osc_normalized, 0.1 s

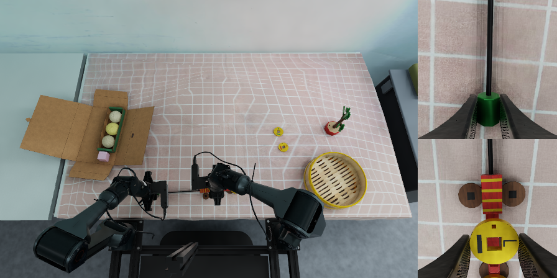R 162 -40 51, 0 6 -100, 100 4 0, 41. L 146 192 22, 1 -21 -98, -100 -7 0, 19. Camera 6 -21 1016, 35 0 -94, 0 -100 0

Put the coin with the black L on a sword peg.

[-0.003, -0.005, -0.014, -0.006, -0.003, 0.005, 0.44, 0.000, 0.000, 0.000, 0.000, 0.000, 0.000, 0.90]
